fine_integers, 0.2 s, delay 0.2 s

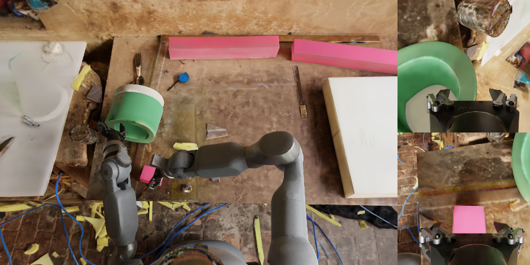R 426 184 35, 17 52 -84, 95 -32 0, 98. L 625 317 179, 86 22 -46, 17 72 67, 80. Camera 62 -24 1277, 40 -1 -92, -7 -100 -2
42643,18380,3458,-22127,-15914,-6624,9802,62540,31671,17865,6299,20188,6805,8006

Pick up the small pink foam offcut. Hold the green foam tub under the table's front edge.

42769,19314,1733,-22128,-16026,-6524,5678,64296,31592,17084,6346,20245,6799,3903
